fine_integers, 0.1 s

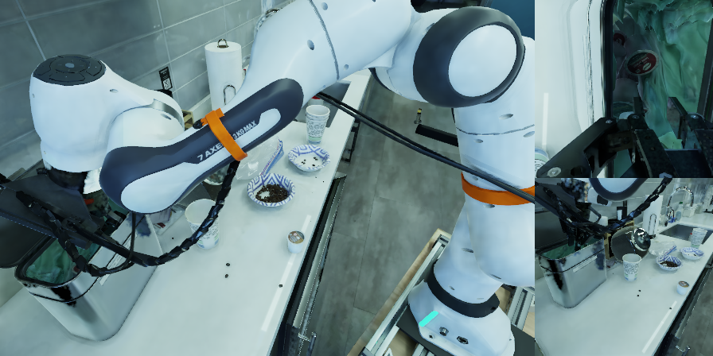R 546 527 212, 30 19 -93, 79 50 36, 28. Camera 52 538 650, 54 -54 -64, -71 -71 0
54572,52657,21248,14143,25632,4732,2826

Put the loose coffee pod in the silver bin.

53943,52267,22750,13967,25354,5283,2763
